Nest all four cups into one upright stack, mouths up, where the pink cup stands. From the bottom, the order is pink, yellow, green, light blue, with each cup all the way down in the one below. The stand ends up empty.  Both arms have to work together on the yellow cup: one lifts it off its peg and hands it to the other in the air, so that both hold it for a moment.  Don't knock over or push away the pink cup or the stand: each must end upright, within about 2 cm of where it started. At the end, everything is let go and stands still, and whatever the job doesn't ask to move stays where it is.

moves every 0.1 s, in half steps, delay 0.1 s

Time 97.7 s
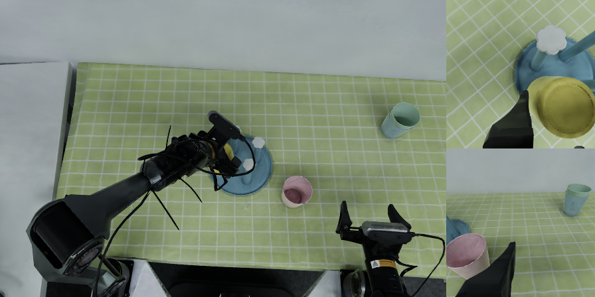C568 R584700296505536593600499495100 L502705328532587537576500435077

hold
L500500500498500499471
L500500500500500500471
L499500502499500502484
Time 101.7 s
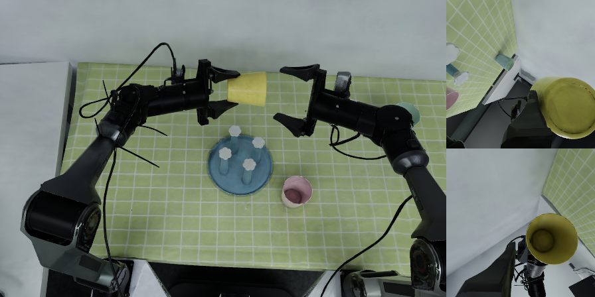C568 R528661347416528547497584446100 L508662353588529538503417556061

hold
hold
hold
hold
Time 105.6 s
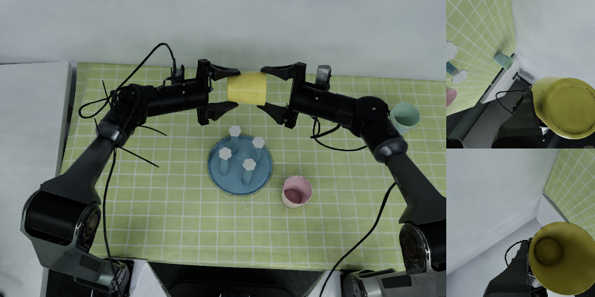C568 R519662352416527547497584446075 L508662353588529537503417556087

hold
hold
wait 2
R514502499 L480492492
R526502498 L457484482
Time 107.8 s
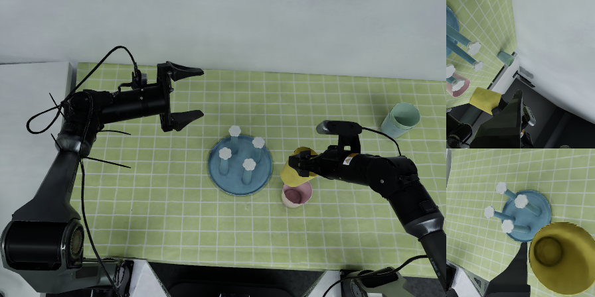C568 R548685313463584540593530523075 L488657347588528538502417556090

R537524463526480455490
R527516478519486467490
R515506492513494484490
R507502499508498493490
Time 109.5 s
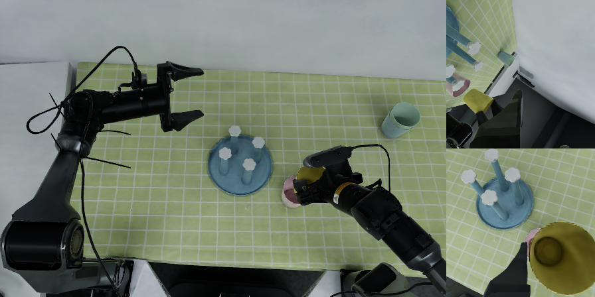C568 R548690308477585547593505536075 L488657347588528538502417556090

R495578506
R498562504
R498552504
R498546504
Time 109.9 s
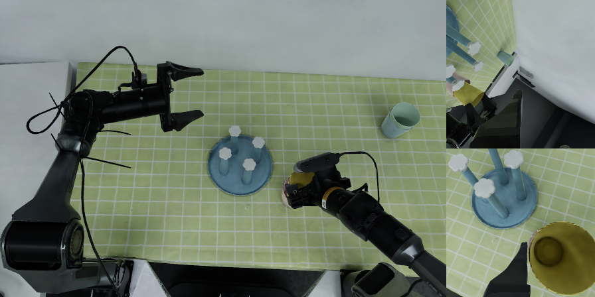C568 R547700308477585548593505535075 L488657347588528538502417556090

R499546502
R499542502
R501536503
R502530501
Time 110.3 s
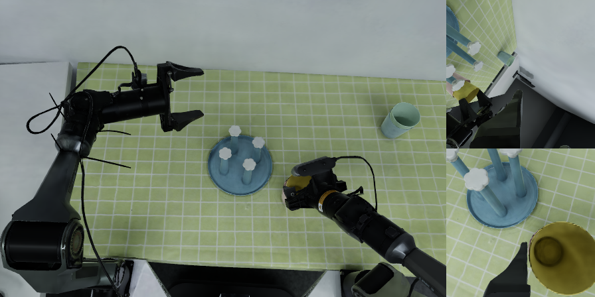C568 R547706308477585548593505535075 L488657347588528538502417556090

R500526500
R500526500
R502526501
R503526499
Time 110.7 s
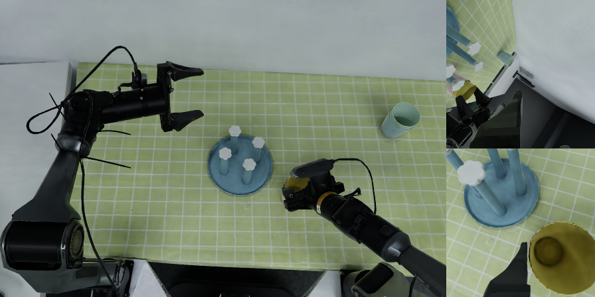C568 R547709309477585548593505535075 L488657347588528538502417556090

R503520499
R503514499
R501510498
R501510498
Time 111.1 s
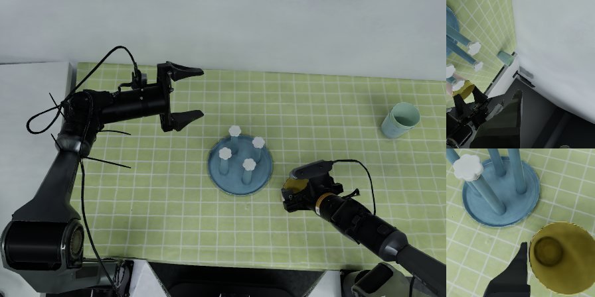C568 R547711309477584548593505535075 L488657347588528538502417556090

R503510499
R503510499
R501508498
R501506498
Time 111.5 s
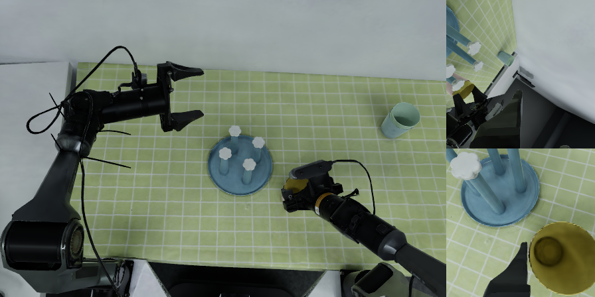C568 R547711309477585547594505535075 L488657347588528538502417556090

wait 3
R500506500
R501510498
R501510498
R502510496
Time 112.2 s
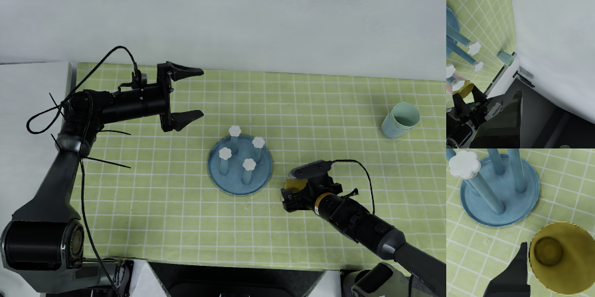C568 R547712309477585548593505535075 L488657347588528538502417556090

R502510496
R502510496
R505510496
R505510496
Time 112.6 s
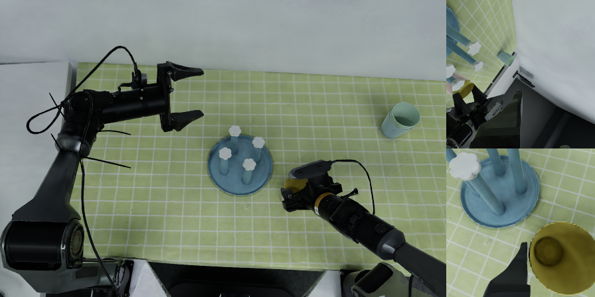C568 R547712309477584548593505535075 L488657347588528538502417556090

R503510495
R503510495
R503510495496500498526
R503510495496500498526
R503508495496502498517
hold
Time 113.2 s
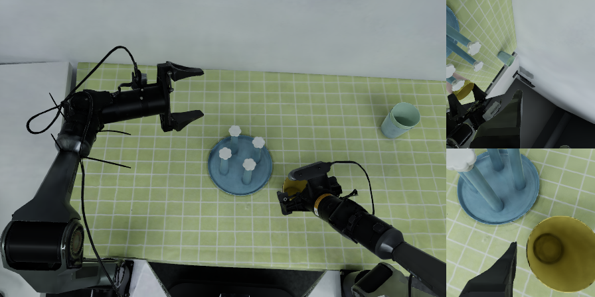C568 R548714308478586547593505535098 L488657347588528538502417556090

R499494502
R501494503
R501494503
R505474491
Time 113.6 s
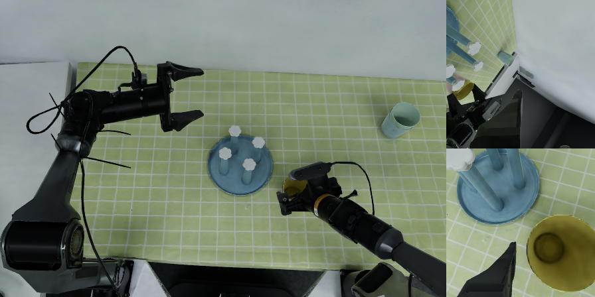C568 R548714308478586547594505534099 L488657347588528538502417556090

R508454480
R534434482503504499500
R558426488500510500500
R585444520498518499500
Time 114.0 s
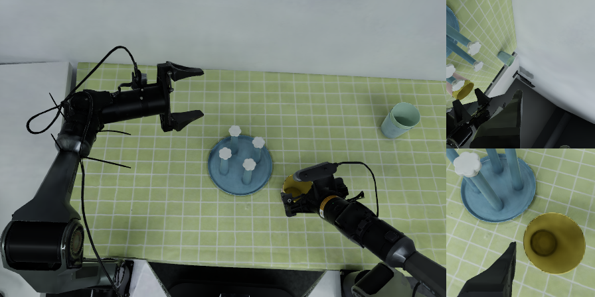C568 R551707306479585548594504533099 L488657347588528538502417556090

R600466546496524498500
R612484570498528499500
R621492584498532499500
R625498593498532499500
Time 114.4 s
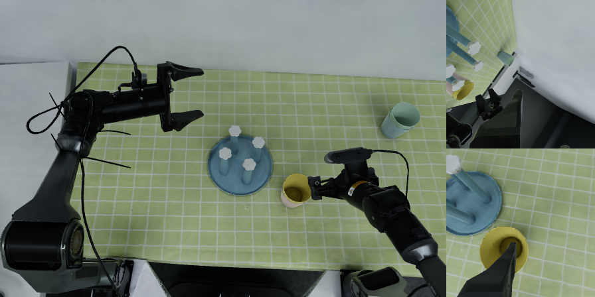C568 R570701316489587549599503516099 L488657347588528538502417556090

R626496600500534500500
R628494604503534499500
R632492606503536499500
R633494604504536497500
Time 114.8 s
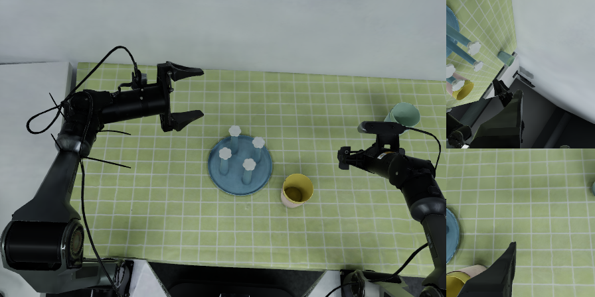C568 R588702329498588547600503498099 L488657347588528538502417556090

R634494602504536497500
R635494600502536496500
R637494600502538496500
R610498574499530497500
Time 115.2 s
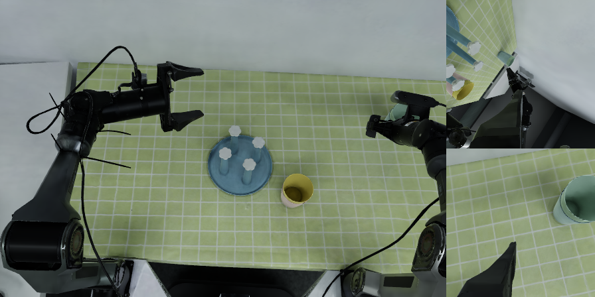C568 R612701349510588547597502476099 L488657347588528538502417556090

R580500549498522499500
R542500522497512501500
R521500507499506502500
R510498498
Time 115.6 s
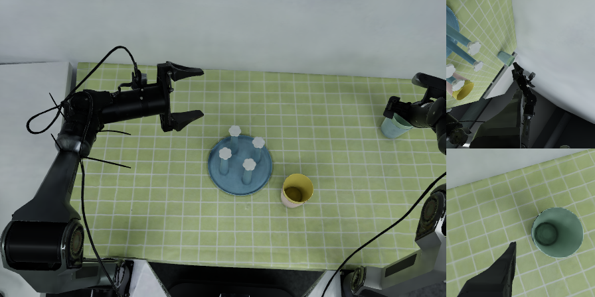C568 R621702356514588545595501468099 L488657347588528538502417556090

R508498497
R505498498
R505498498
R504498500
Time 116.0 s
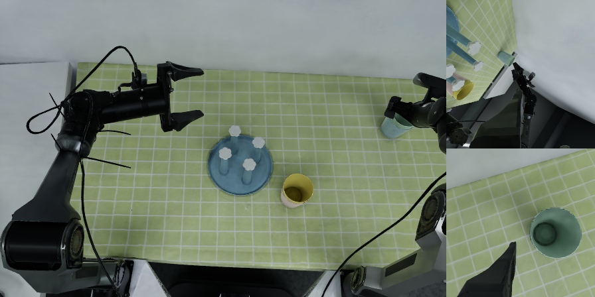C568 R622702356514588545595501467099 L488657347588528538502417556090

hold
hold
hold
hold
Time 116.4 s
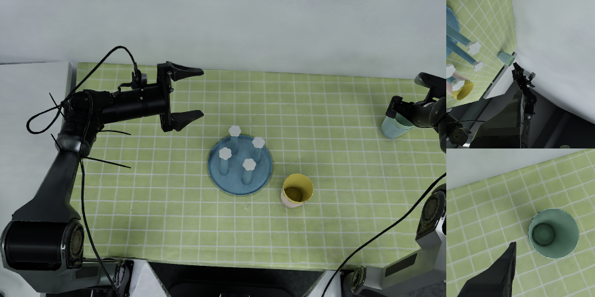C568 R622702356515588545594501467099 L488657347588528538502417556090

R503514511
R507526517
R508532523
R510526523
R508516523
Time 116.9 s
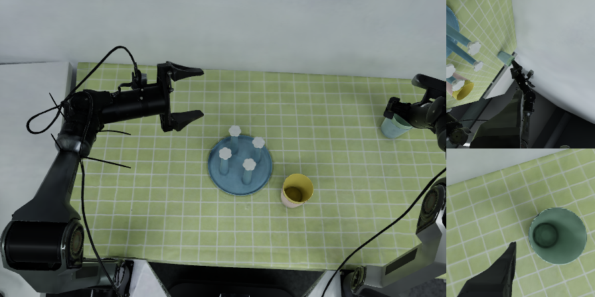C568 R623707357514589543594502467099 L488657347588528537502417556090

R508510520
R508508520
R506508519
R506508519
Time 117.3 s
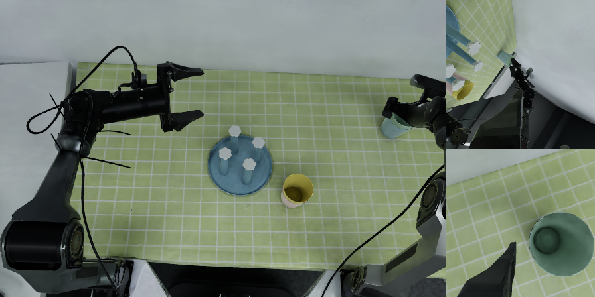C568 R624710359514589543594502466099 L488657347588528537502417556090

R507508517
R506504514
R503498511
R503496508
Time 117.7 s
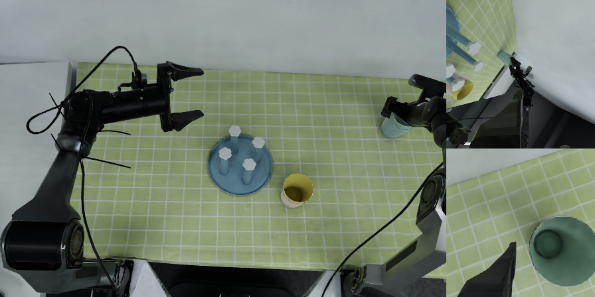C568 R624712360514589543594502466099 L488657347588528537502417556090

R503494508
R503494508
R503494508
R502496505
R500496504
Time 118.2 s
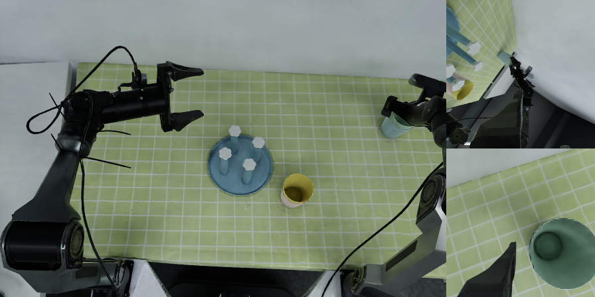C568 R625711361514589544594502466099 L488657347588528537502417556090

hold
hold
hold
R500500500499500497463
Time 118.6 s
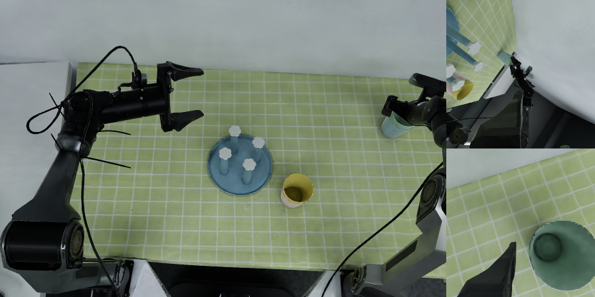C568 R625711361514588545594502466099 L488657347588528537502417556090

R500500500499500497463
R499500502500500500477
R500500500500500500488
R498500499500500500488
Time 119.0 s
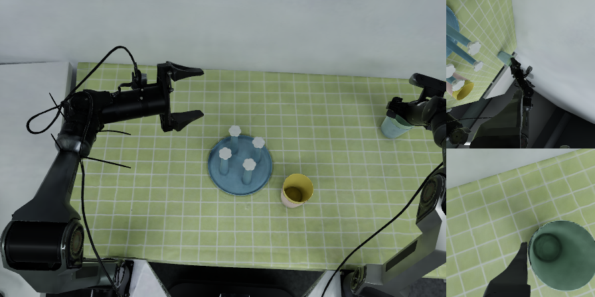C568 R625711361515588544594501466075 L488657347588528537502417556090

R497500501500500500488
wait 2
R500476500
R500450500
R501410498
R498380495
R479368480498496499490
